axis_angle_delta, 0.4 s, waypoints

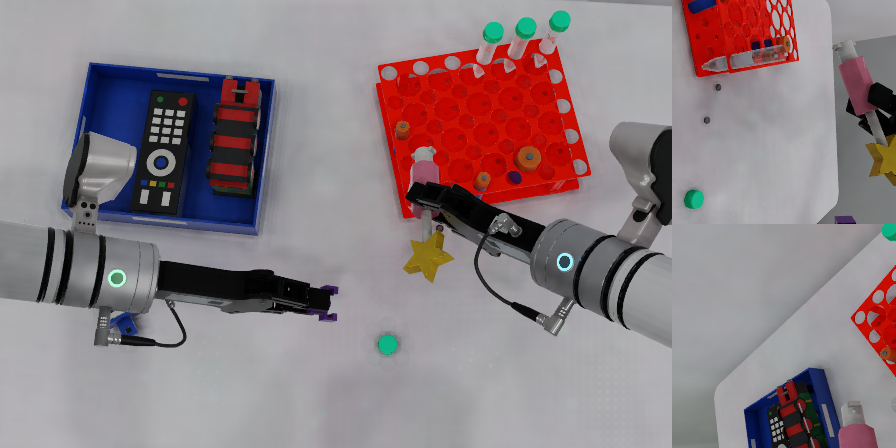R 394 -53 203, 48 60 -64, -26 -59 -76, 24. L 305 53 206, -5 -90 -44, -3 -44 90, 19. Camera 172 31 932, 27 0 -96, 0 -100 0

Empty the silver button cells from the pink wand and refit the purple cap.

right position: -5.1 -1.3 -0.9; rotation: -0.24 -0.78 0.58 46.1; gripper: 0.0
left position: -0.3 -0.1 -0.2; rotation: -0.31 -0.92 -0.26 5.9; gripper: 0.7
